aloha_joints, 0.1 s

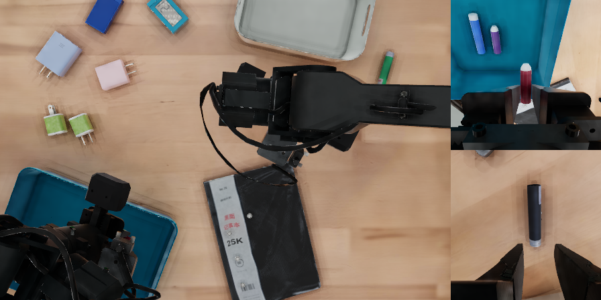R joints -3 112 78 -57 1 -68, 33 -106 52, 1 0 -100, 46 89 1, 25. L joints -27 89 62 -40 -6 -8, -152 139 112, -9 -38 -92, 95 -32 4, 13. Camera 4 -3 858, -4 -1 -100, -1 -100 1
[-0.476, 1.553, 1.077, -0.693, -0.096, -0.136, 0.17, -0.056, 1.953, 1.369, -0.992, 0.010, -1.180, 0.31]

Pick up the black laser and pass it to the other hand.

[-0.480, 1.667, 1.194, -0.821, -0.062, -0.135, 0.00, -0.065, 1.978, 1.361, -0.982, 0.002, -1.237, 0.33]
